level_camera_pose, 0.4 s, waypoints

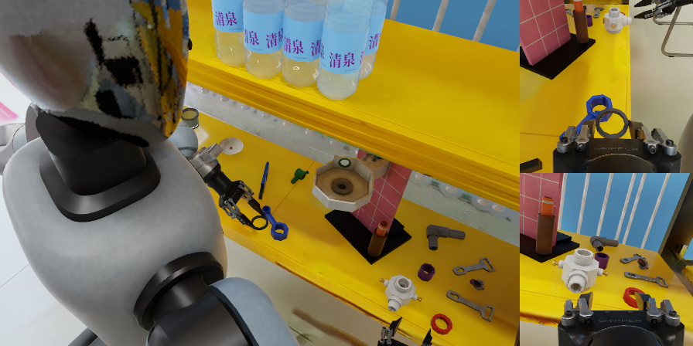R 345 878 386, 58 33 75, 81 -24 -53, 61. L -6 871 676, 68 65 -35, -48 3 -88, 47. Camera 924, 0 71 70, 100 0 0
R586720346558533575581476447061 L498718419568565465452503412047

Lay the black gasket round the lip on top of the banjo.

R599720344562541567574499433061 L513720417559571461445500416042
